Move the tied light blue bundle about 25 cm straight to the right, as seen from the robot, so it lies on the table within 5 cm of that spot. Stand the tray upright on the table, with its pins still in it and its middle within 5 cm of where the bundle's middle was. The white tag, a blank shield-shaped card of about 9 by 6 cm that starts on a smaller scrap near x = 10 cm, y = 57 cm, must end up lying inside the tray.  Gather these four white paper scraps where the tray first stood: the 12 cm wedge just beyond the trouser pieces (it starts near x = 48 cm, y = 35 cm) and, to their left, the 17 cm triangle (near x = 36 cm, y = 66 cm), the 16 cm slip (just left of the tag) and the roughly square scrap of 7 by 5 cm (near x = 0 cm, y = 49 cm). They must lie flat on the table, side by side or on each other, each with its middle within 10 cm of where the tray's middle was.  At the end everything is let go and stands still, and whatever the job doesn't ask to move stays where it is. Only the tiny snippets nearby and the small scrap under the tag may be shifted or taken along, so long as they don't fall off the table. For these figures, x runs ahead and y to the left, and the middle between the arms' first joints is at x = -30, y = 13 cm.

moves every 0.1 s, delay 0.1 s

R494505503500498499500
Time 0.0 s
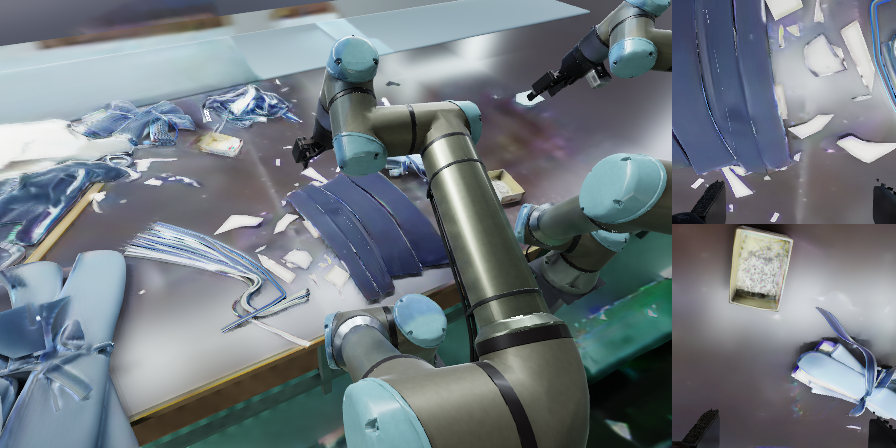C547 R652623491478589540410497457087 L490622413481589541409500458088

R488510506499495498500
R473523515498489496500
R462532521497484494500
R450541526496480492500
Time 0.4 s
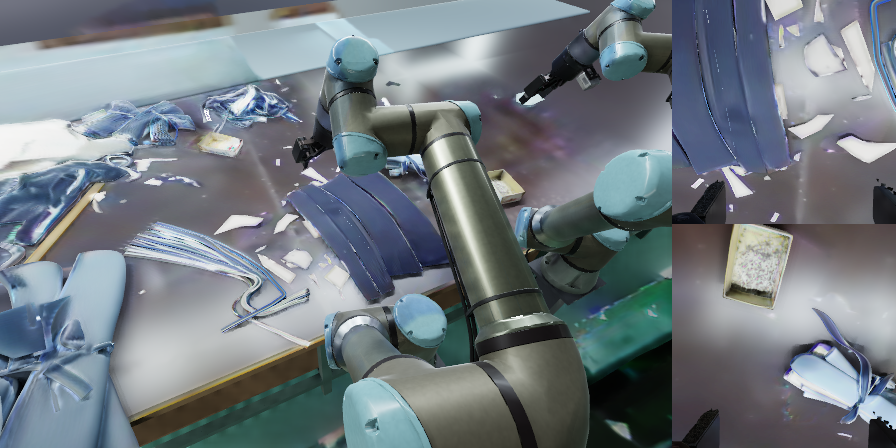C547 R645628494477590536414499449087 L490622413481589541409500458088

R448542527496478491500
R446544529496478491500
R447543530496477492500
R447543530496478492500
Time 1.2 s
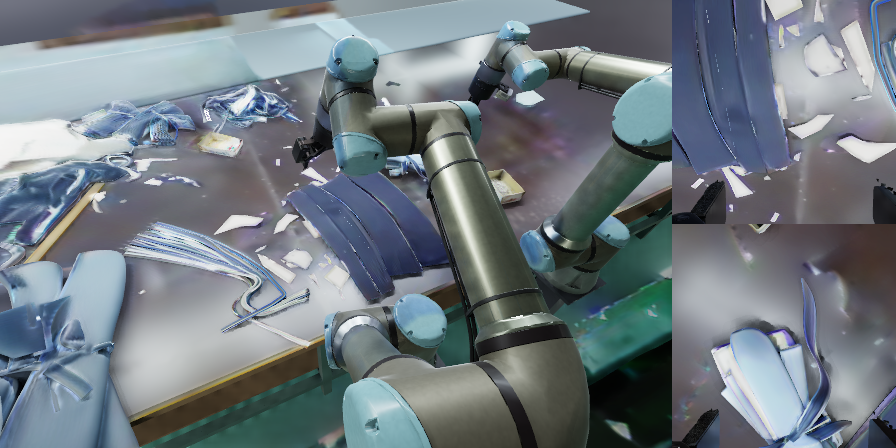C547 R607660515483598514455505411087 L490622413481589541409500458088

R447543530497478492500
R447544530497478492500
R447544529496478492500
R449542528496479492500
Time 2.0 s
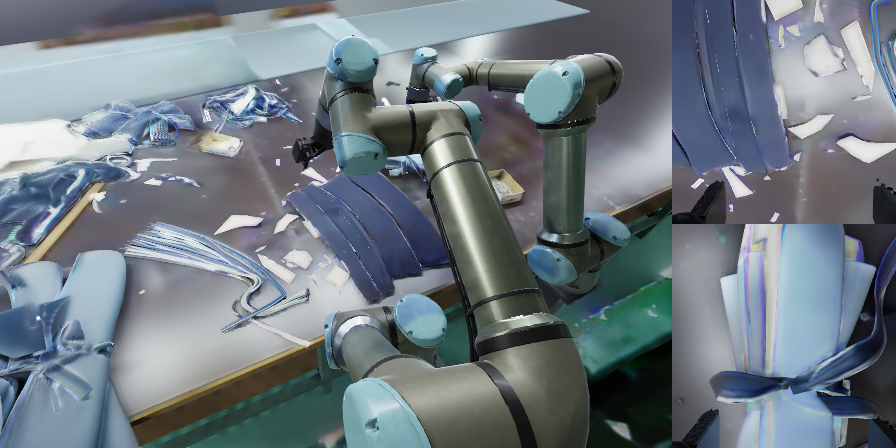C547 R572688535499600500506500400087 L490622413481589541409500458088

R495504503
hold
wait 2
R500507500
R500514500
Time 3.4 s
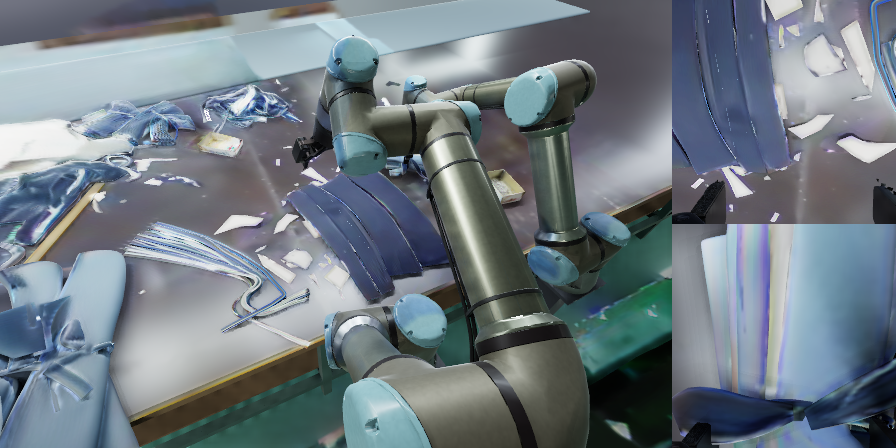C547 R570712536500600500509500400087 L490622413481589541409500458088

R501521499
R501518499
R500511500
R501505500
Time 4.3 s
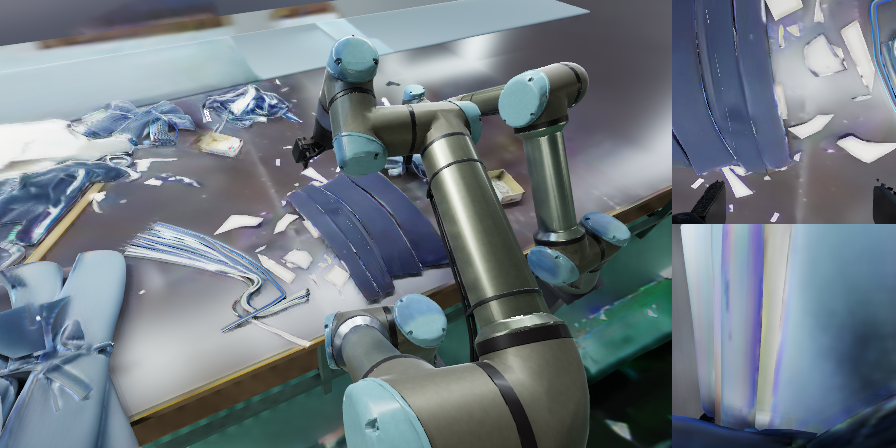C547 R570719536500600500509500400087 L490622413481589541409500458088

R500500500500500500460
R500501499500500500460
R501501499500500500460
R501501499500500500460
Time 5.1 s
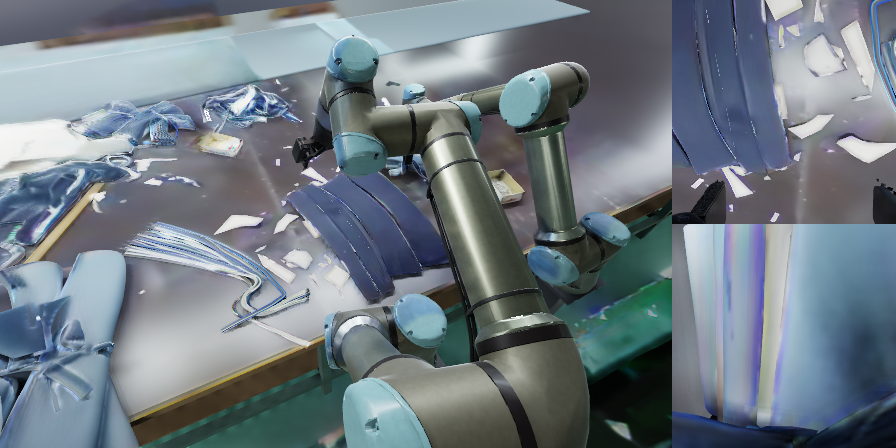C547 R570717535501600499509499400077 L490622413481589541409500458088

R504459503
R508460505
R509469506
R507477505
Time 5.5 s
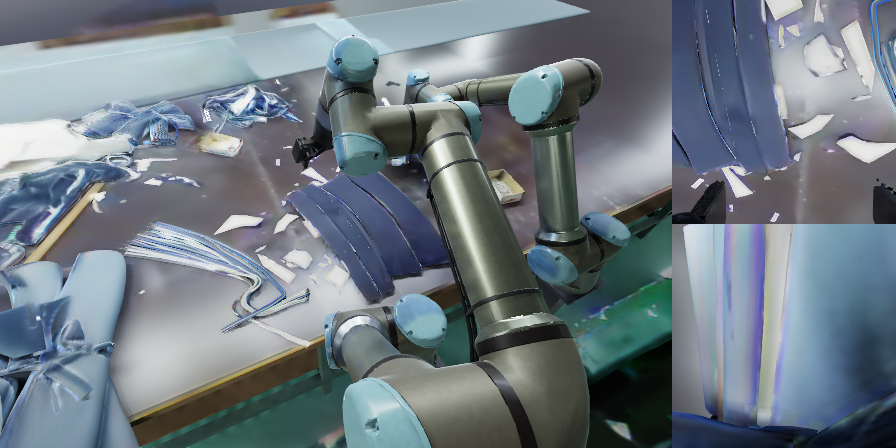C547 R572705536501600499509499400076 L490622413481589541409500458088

R504489503
R502493502
R500497501
R500497501
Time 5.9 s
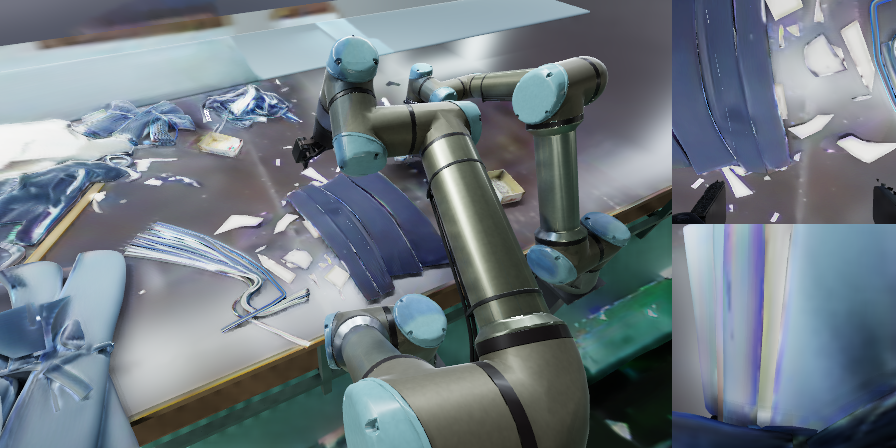C547 R574701537501600499509499400076 L490622413481589541409500458088

R500498501
hold
hold
R508499504
R516499508
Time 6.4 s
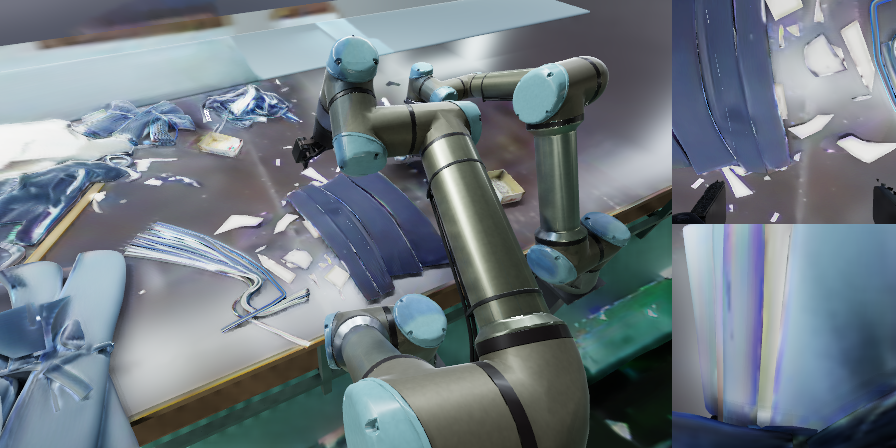C547 R574701537500600500509500400076 L490622413481589541409500458088

R535500517
R548501522
R560501528
R562501528
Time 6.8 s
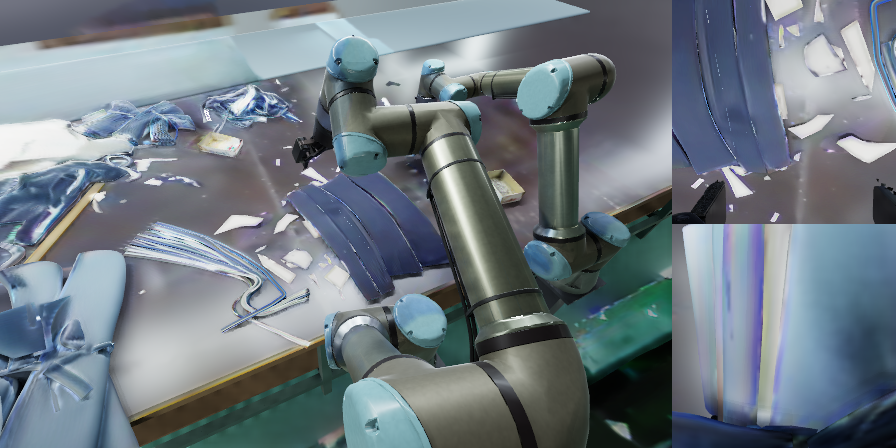C547 R587700544500600500509500400076 L490622413481589541409500458088

R563501529
R563501529
R563502529
R563504529
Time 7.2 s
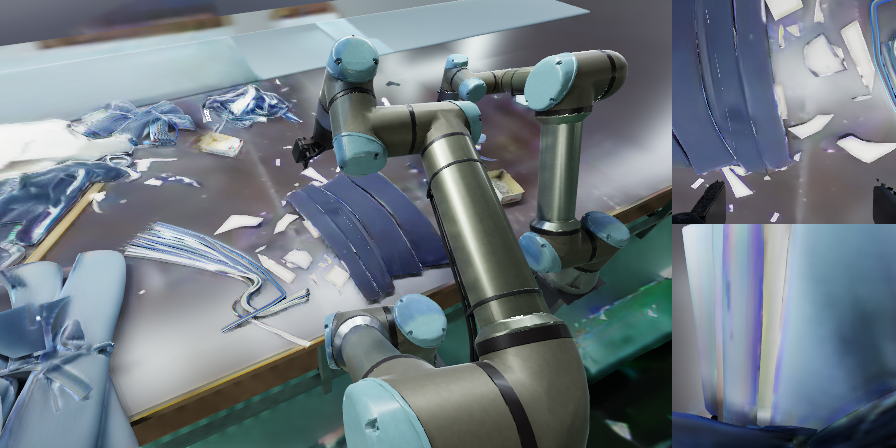C547 R610700555500600500509500400076 L490622413481589541409500458088

R546521522
R530538515
R511547504
R505544500
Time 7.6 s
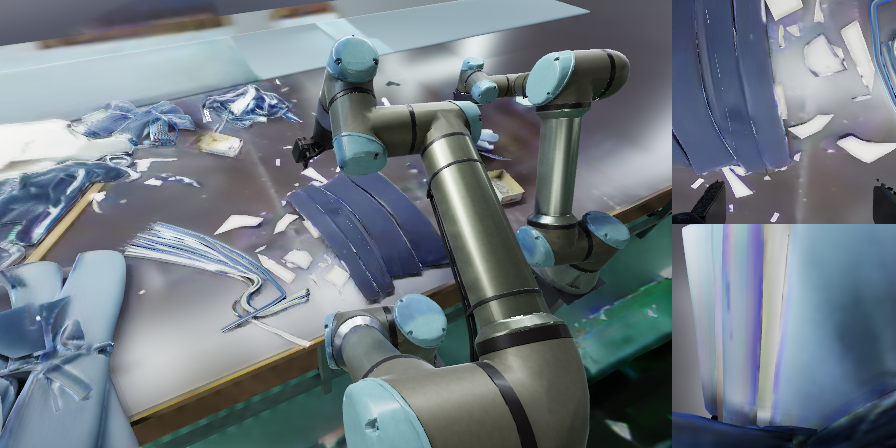C547 R626707563500600501509501400076 L490622413481589541409500458088

R500532498
R500523498
R500512498
R500508498
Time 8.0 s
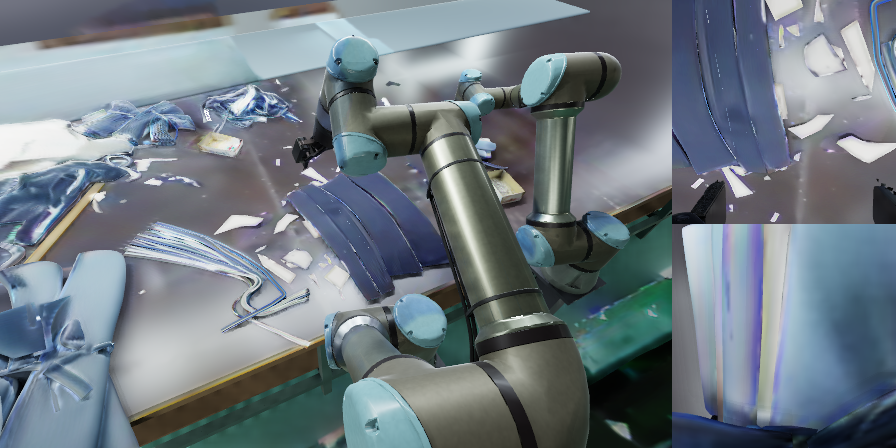C547 R627718563500600500509500400076 L490622413481589541409500458088

R499504498
R499504498
R500504498
R500504498
R500503499
hold
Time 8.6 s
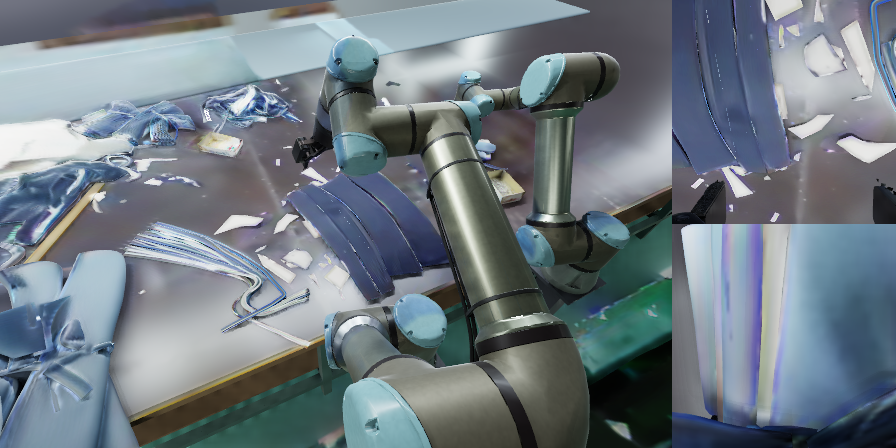C547 R627719562500600500509500400076 L490622413481589541409500458088

hold
hold
R500500500500500500514 L499505500499499499493
R500500500500500500512 L497509501499498499493
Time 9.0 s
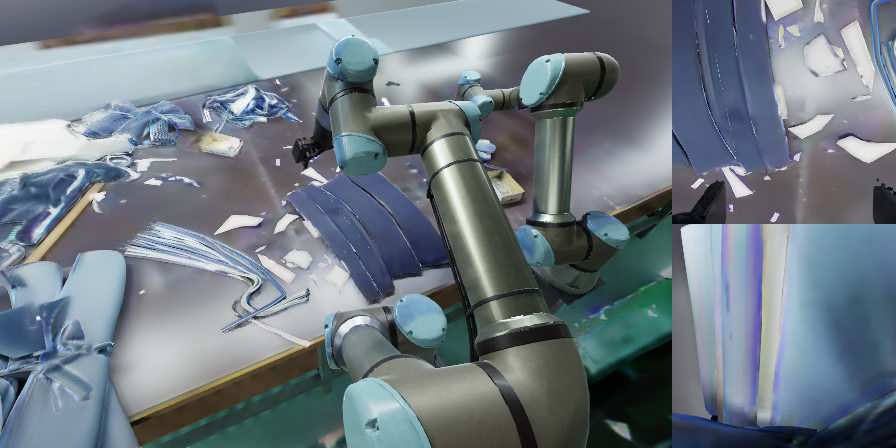C547 R627719562500600500509500400076 L490622413481589541409500458087

R500500500500500500512 L494521502497495497494
R500500500500500500507 L491529503496493496500
R500492500 L488542504494490495500
R500484500 L486548504494488494500
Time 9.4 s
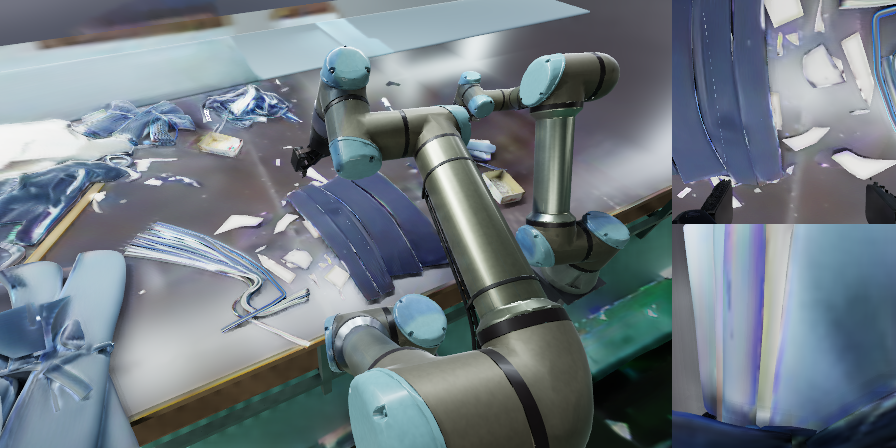C547 R627719562500600500509500400087 L488630414482591536412502452081

R500463500 L485553505493487493500
R499447501 L484553504493487493500
R500436498 L484553505493487493500
R502436495 L484553504493487493500
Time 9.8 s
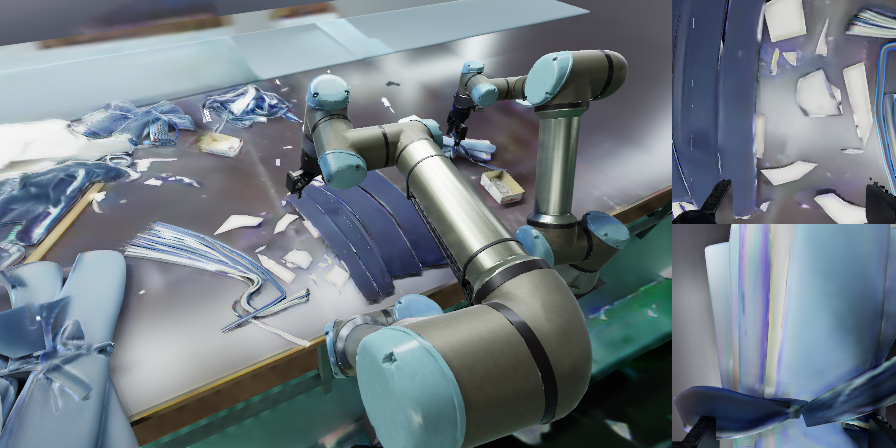C547 R627706562500600499509499400087 L482648416484595526421504438081

R507450480501511500500 L484553505493487493500
R511465467501522500500 L484554504493487493500
R517483451500533500500 L484554505493487493500
R519490446500535500500 L485553504493487493500
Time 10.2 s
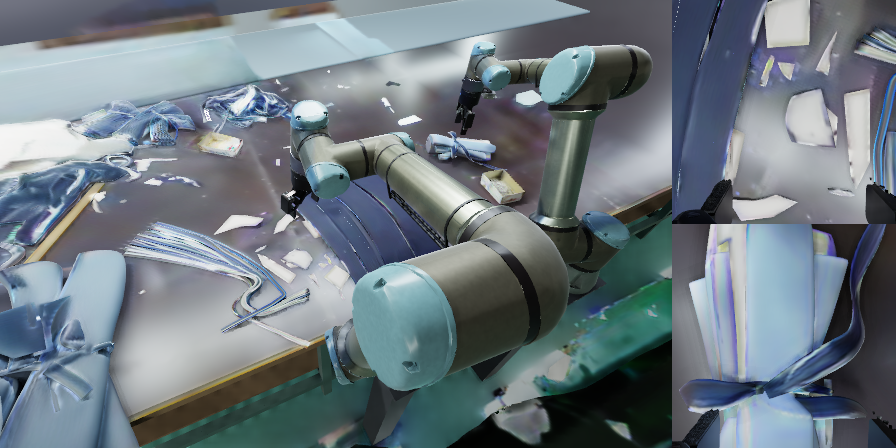C547 R629690554500600500491500400087 L476668417489598515433504426081

R521496442500536500500 L485552505493487493500
R520496442501535500500 L485552504493487493500
R521496442501535500500 L487546504494488494500
R521496441501536500500 L489538504495490495500
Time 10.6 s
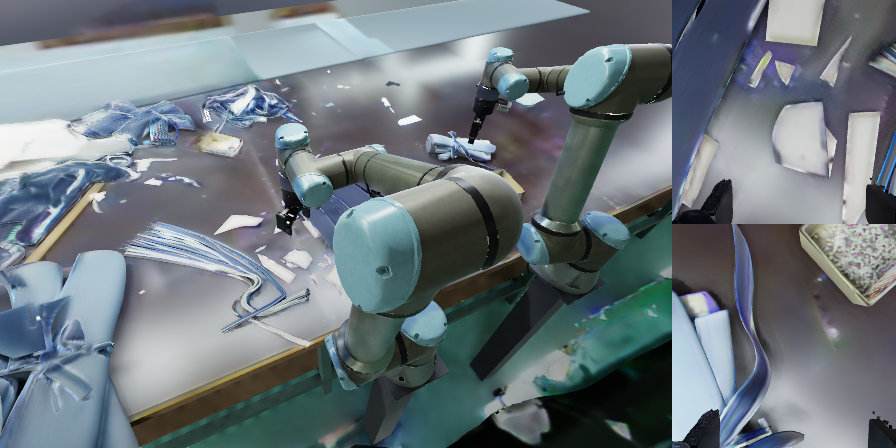C547 R636688533500600500449499414087 L470687419496600504447502415081

R521496441500536500500 L492525503497493497500
R521497441500536500500 L494518502498496498500
R519497445500534500500 L498508502
R518497448500532499500 L500504501
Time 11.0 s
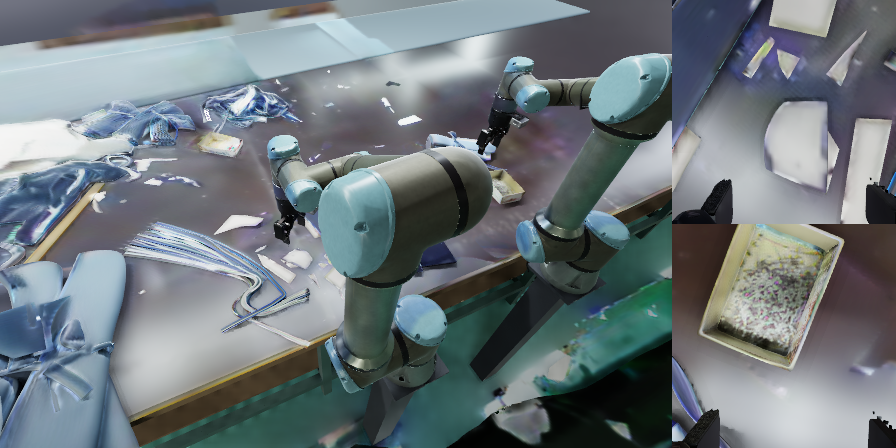C547 R643687511500600500416499446087 L467696420499600500454500411081

R513497463500523499500
R510498474500515500500
R505500488500507500500
R502500494
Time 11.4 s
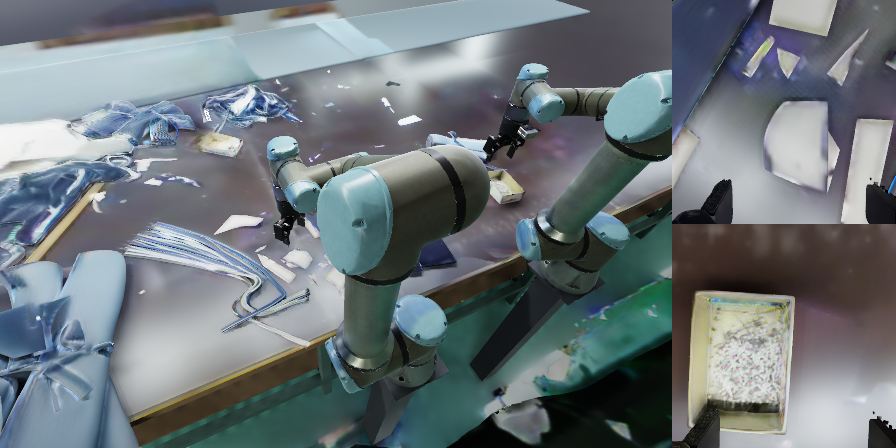C547 R648687498500600500404500471087 L467697420500600500454500411081

hold
hold
hold
R501508498500500500460 L500508500499500500490
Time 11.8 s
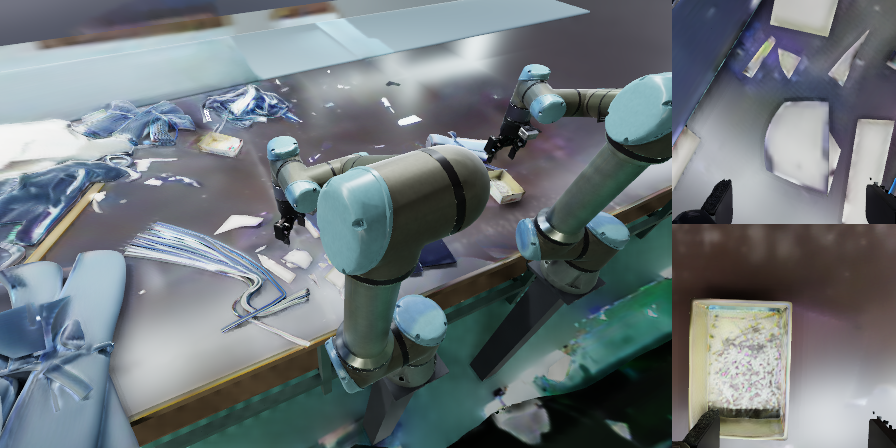C547 R648687497500600500404500473087 L467697420500600500454500411081

R502516496500500500460 L500516499498500501490
R503534493500500500460 L500534497498501501490
R504546491500500500464 L499545496
R503550493500500500481 L500550497
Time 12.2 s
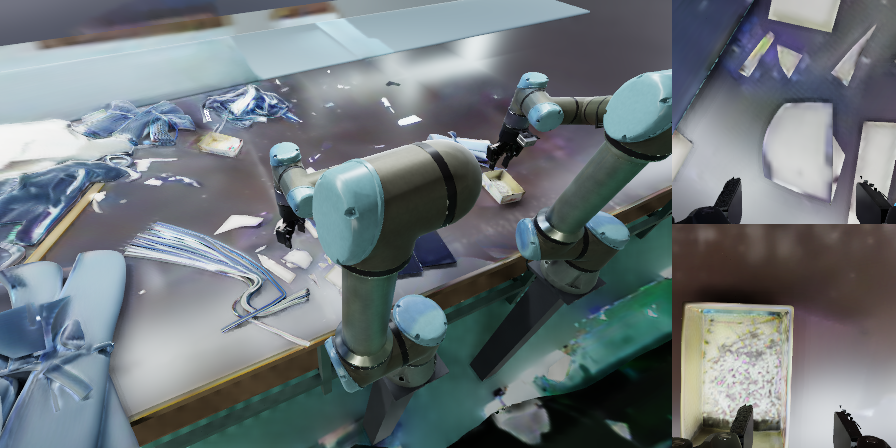C547 R648694496500600500404500472048 L468704420499600499454498411071

R502544496500500500487 L499546498
R501535499 L499533498
R501530499 L499523498
R501524500 L499513498
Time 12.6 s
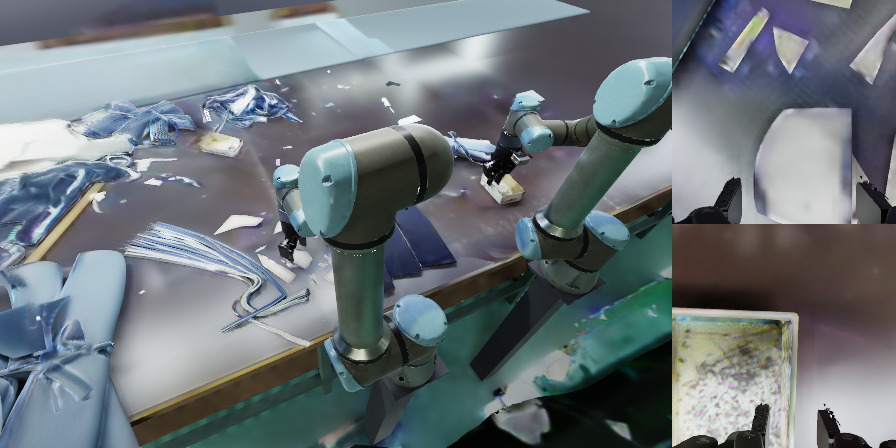C547 R649710494500600500404500472031 L468719419499600499453498412071

R500522500 L499511499
R500512500 L499506499
R500505500 L499503499
L500501498
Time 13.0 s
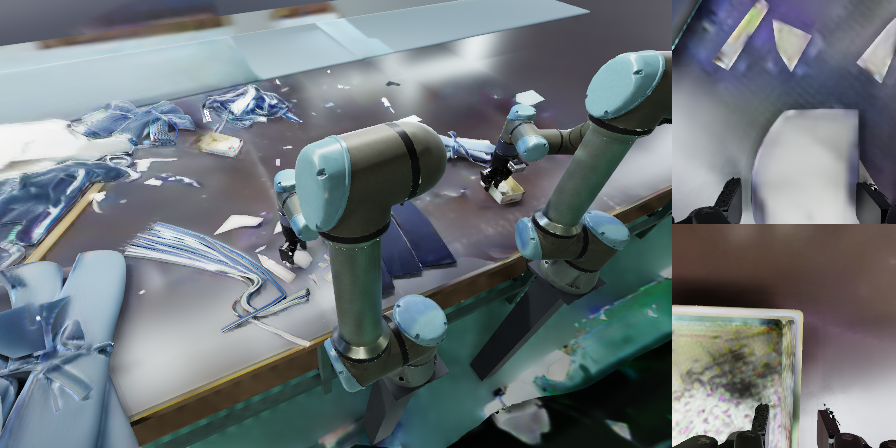C547 R649717494500600499404500472031 L468722419499600499453498412071

hold
hold
hold
hold
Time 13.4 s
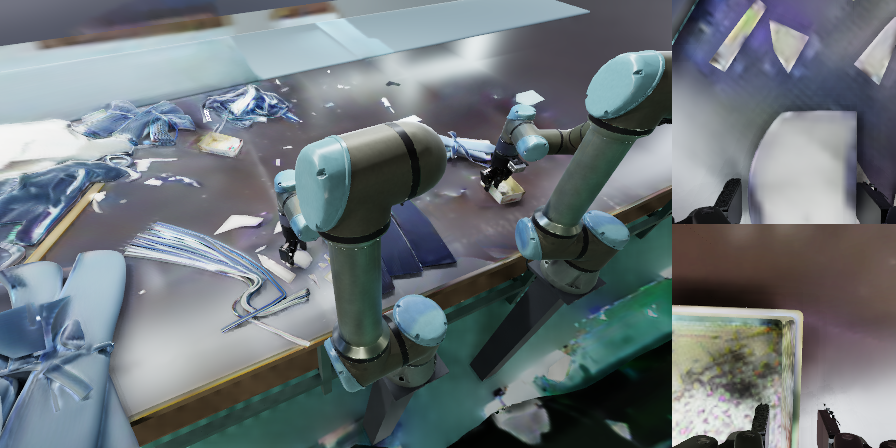C547 R649717494500600499404500472031 L468723419499600498453498412071

R500500500500501500468 L500500500500500500483
R500500500500501500468 L500500500500500500483
R500500500500500500470 L500500500500500500485
R500500500500500500487
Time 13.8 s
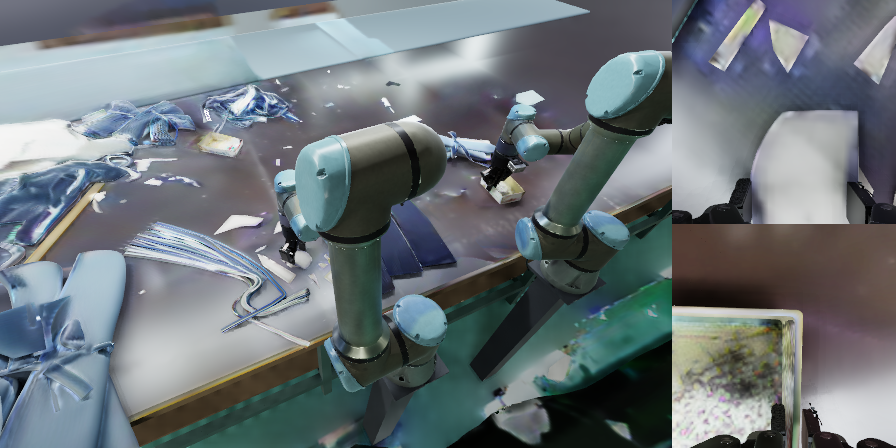C547 R649716494500600500404500473009 L468723419499600498453498412059

R500500500500500500494
R500500500500500500494
R500494500500500500494 L500491500
R500487500 L500483501
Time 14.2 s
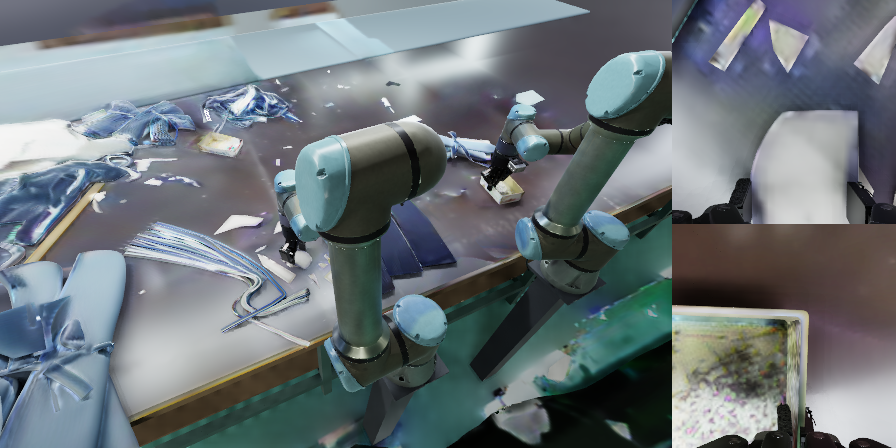C547 R649716494500600500404500473006 L468722419499600498453498412059

R496475501 L504466503
R492468503500500500495 L508457505
R490470504 L509459506
R490478504 L507469505
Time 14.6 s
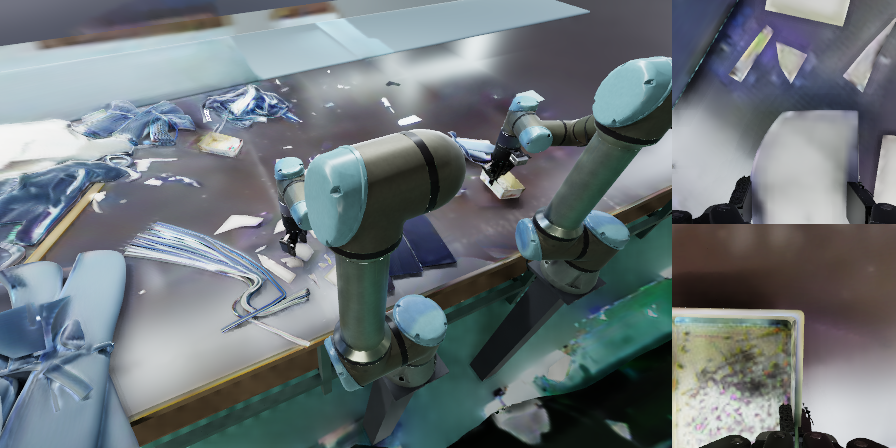C547 R648708494500600499404500473004 L469711420499600498453498412059

R494489503 L504484503
R497495502 L502492502
hold
hold
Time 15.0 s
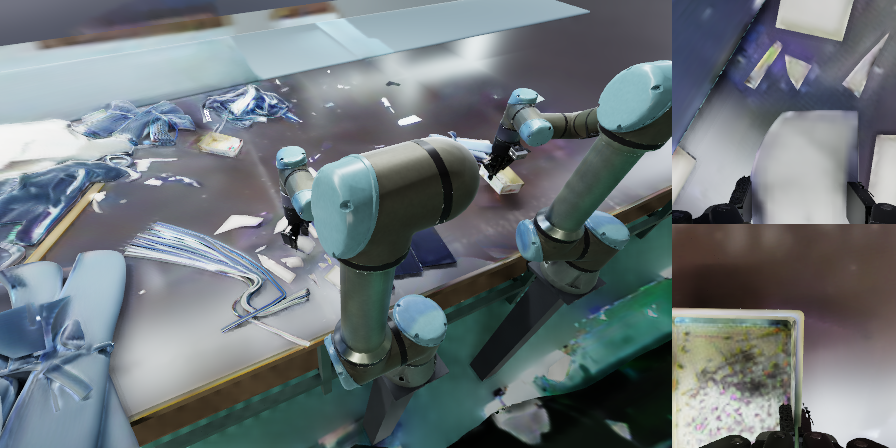C547 R646704495500600499404500473004 L471705420499600498453498412059

hold
R492499503
R484499506
R464500511
R451500514
R440500517
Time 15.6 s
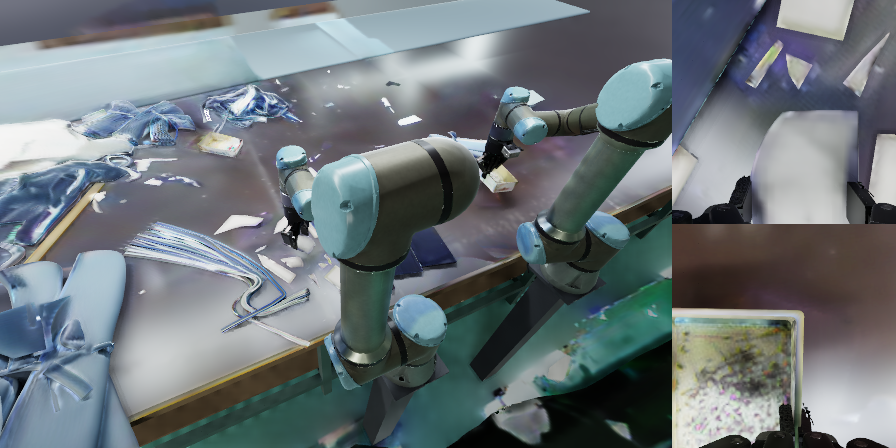C547 R637703498500600500404500473004 L471705421499600498453498412059

R439501517
R438501519
R437501520
R439501523
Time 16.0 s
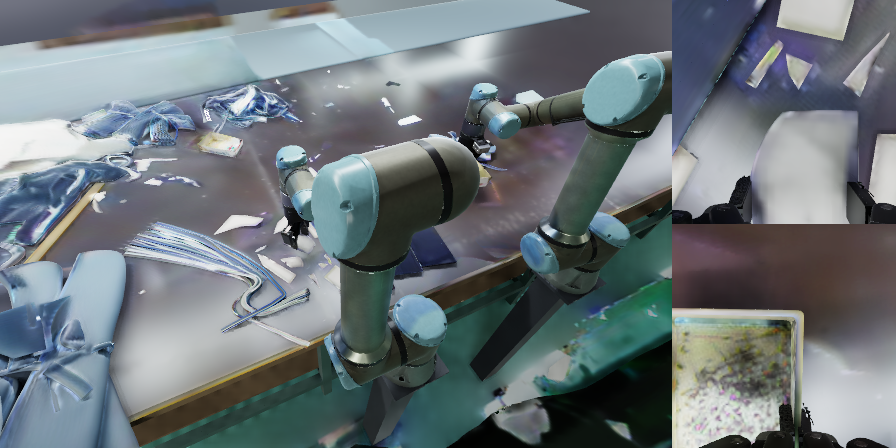C547 R615703505500600500404500473004 L471705421499600498453498412059

R439502525
R441501528
R442501529
R443501531
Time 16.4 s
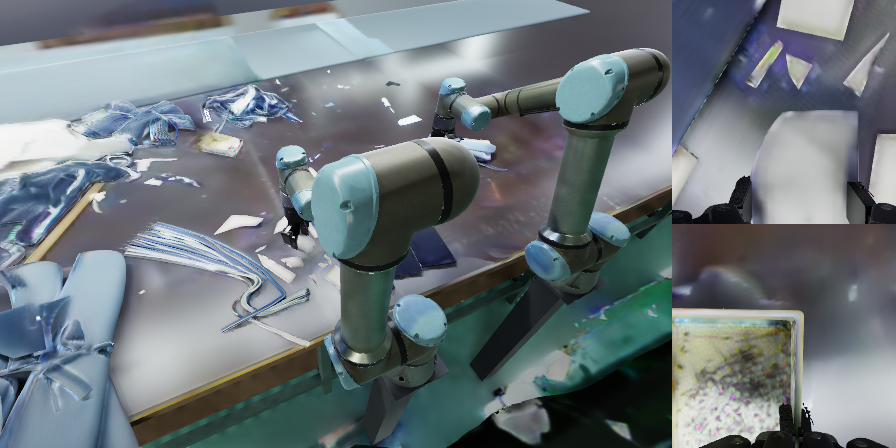C547 R593703515500600500404500473004 L471705421499600498453498412059

R444502532
R453512528
R463522522
R481528510
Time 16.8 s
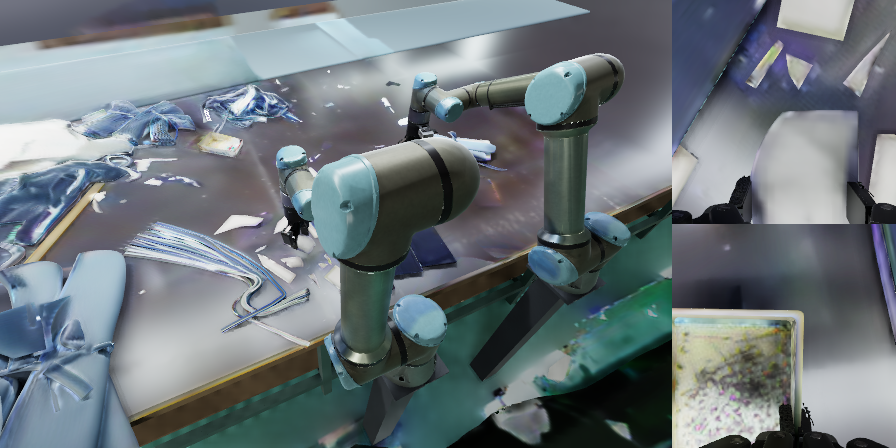C547 R574705526500600500404500473004 L471705421499600498453498412059

R491527504
R500522499
R500519499
R500510499
